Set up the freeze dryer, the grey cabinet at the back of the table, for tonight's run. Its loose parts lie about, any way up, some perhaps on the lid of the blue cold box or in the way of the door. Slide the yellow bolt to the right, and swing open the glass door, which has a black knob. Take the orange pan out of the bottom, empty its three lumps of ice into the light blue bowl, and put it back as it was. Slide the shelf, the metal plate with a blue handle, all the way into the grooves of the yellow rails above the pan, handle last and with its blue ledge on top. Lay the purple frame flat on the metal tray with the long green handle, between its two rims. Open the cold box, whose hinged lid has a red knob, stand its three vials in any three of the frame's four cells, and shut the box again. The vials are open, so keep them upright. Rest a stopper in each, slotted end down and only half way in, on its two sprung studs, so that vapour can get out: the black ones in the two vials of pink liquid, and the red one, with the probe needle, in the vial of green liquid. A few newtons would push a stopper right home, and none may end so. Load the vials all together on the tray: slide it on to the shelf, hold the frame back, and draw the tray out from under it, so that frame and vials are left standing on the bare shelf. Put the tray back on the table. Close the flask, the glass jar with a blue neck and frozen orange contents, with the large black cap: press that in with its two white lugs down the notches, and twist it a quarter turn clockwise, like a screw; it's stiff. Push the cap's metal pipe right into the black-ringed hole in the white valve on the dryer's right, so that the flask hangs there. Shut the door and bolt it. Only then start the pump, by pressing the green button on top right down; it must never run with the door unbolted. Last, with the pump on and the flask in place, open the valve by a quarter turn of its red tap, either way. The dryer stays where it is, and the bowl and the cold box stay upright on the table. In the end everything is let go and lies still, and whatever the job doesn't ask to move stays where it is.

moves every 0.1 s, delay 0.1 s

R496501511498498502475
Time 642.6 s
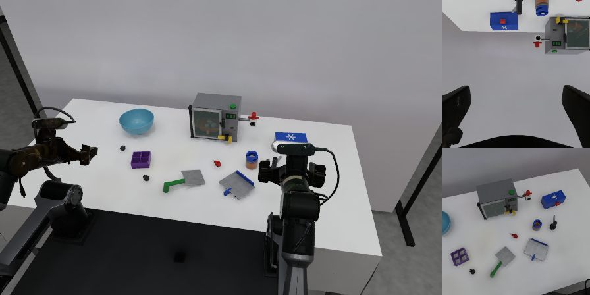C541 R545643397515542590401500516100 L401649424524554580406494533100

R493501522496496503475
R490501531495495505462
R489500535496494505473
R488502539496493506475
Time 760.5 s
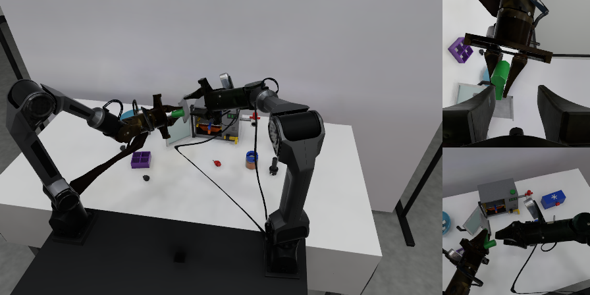C541 R477639458417542537466410526045 L465652475569515571513593467016

L500484505496497490490
L500485504496497491490
L499488503498498494490
L500489502500499496490
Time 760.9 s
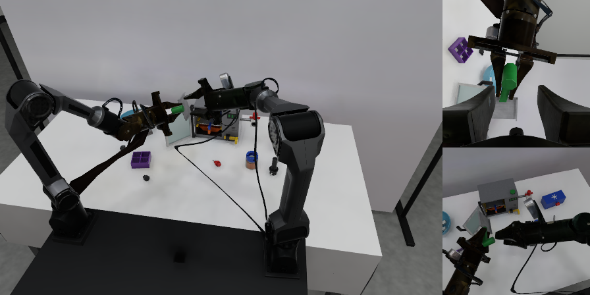C541 R477639458417542537466410526045 L465650476568513572522590463016

L500491501
L500491501
L500491501
L500491501
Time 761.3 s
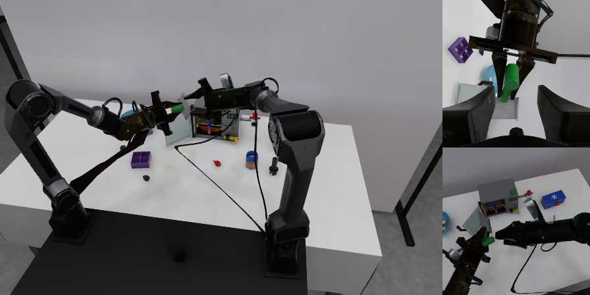C541 R477639458417542537466410526045 L465650476568513573523590463016

L500493501
L500496501
hold
hold
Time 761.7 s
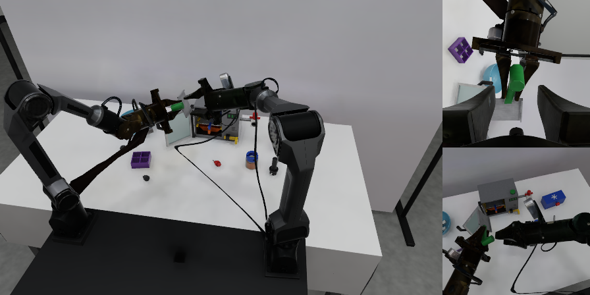C541 R477639458417542537466410526045 L466648476568511573524590464016

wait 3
R494503502
R488505504
R485507507
R484507508
R490505507
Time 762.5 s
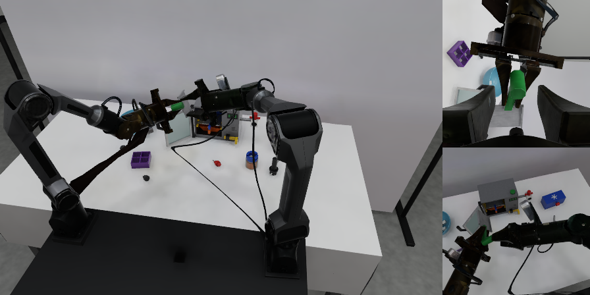C541 R472640459416542535467410527045 L466648476568511573524590464016

R492504507
R492503506
R492503506
R492504506
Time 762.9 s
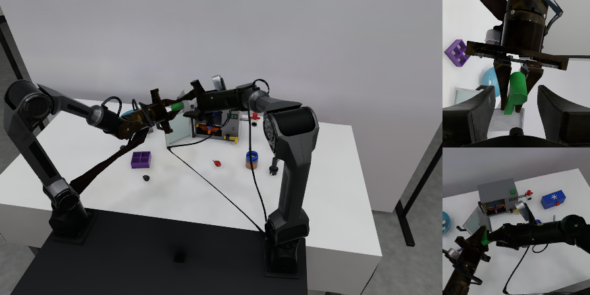C541 R470642461416542536467410527045 L466648476568511573524590464016

R492504506
R492504506
R494503505
R497502504
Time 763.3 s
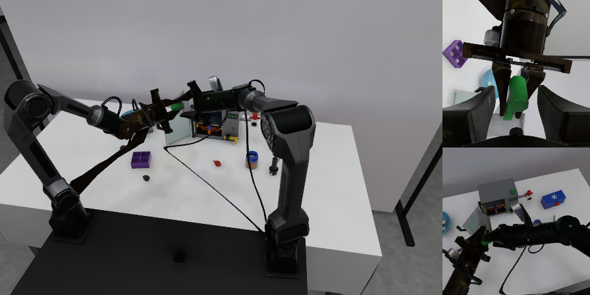C541 R468643462416542536467410527045 L466648476568511573524590464016

R498501503
R499500502
R499500502
hold
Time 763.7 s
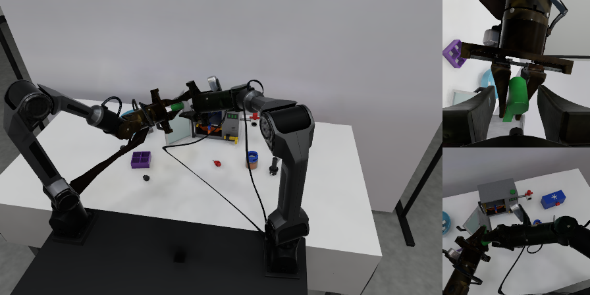C541 R467643462417542536466410527045 L466648476568511573524590464016

hold
R500501501500500499460
R500500500500500500460
R500500500500500500469
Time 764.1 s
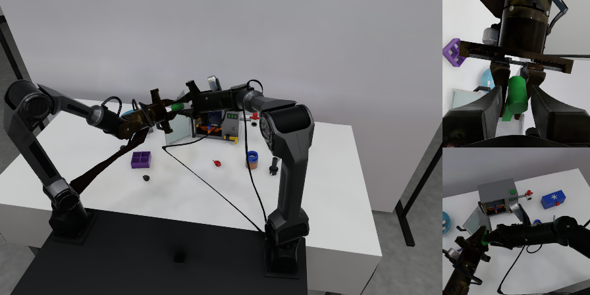C541 R467643463417542537467410527020 L466648476568511573524590464016

R501501499500500500481
R501501500500500500481
R500501499500500499481
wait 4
L500499500500500500521
L500499500500500500521
L500499500500500500517
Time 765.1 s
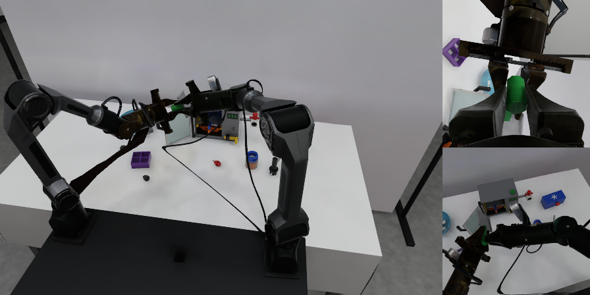C541 R467643463417543537466410527020 L466648476568511573524590464034

hold
L500502500
L500502500
L500502499
L494501493
L489500488
